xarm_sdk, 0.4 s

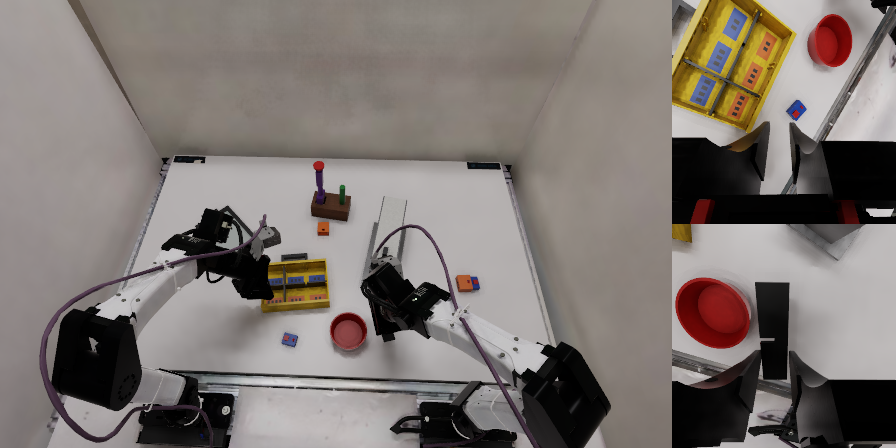R 194 -129 86, 39 17 -91, 31 -95 -5, 27. L 249 146 126, 13 -70 -70, -76 -53 39, 22. Camera -127 -36 968, 56 3 -83, 4 -100 -1
right.set_servo_cartesian([194.0, -129.4, 86.1, -177.1, -24.7, 16.7])
right.set_gripper_position(267)
left.set_servo_cartesian([249.2, 145.7, 125.9, 150.8, -36.8, -36.7])
left.set_gripper_position(221)

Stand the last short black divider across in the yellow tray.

right.set_servo_cartesian([208.2, -78.3, 122.6, -181.1, -38.9, 49.8])
right.set_gripper_position(0)
left.set_servo_cartesian([233.7, 91.3, 160.9, 161.0, -11.5, -26.5])
left.set_gripper_position(234)
